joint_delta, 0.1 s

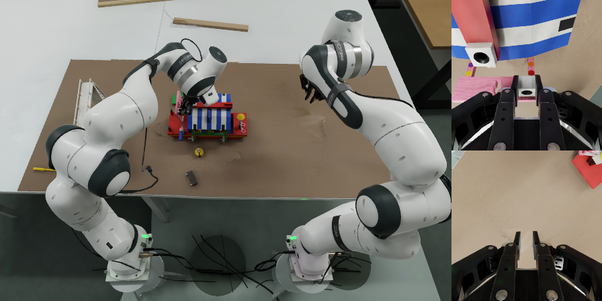R joints 23 -18 -15 -113 -5 94 -125, 452 -334 320, 0 0 -100, 71 71 0, 20. L joints -48 6 10 -104 21 94 50, 474 162 198, 1 44 -90, -100 2 0, 23. Camera -189 -7 1126, 46 -1 -89, 0 -100 2

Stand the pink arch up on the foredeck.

R500500500500500500500499 L485545492546524453475477
